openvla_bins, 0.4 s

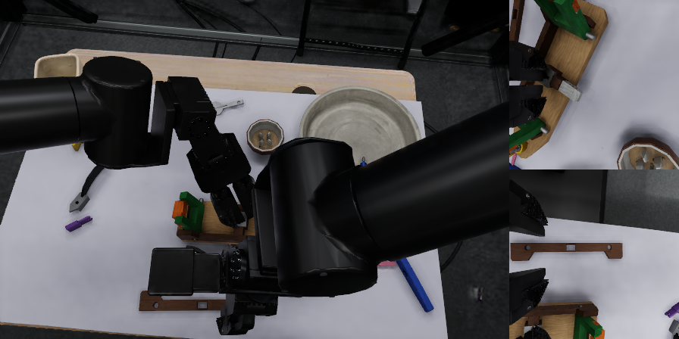R -45 190 628, -31 38 87, 0 -92 39, 43. L -18 77 703, 26 64 72, 90 -43 5, 5. Camera 759, 0 -41 -91

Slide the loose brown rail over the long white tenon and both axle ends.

124 139 141 127 132 125 130 128 128 128 128 128 128 14
